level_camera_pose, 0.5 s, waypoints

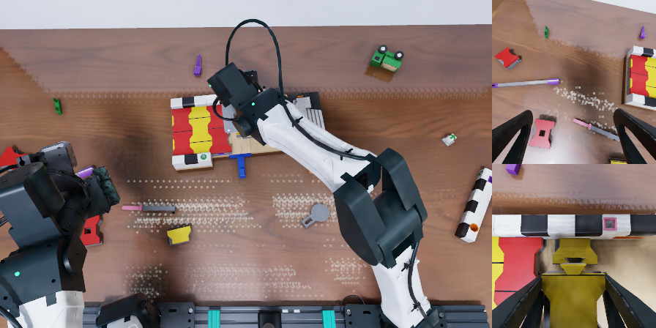R -18 712 396, -7 85 52, 99 1 12, 52. L -308 582 191, -24 69 69, 94 1 33, 80. Camera 794, -2 93 35, 100 2 0
R495678349493585552599501512052 L423645298476569569594501533080

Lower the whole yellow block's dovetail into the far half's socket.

R495680349493585552599501511011 L423646298476569568594501533080
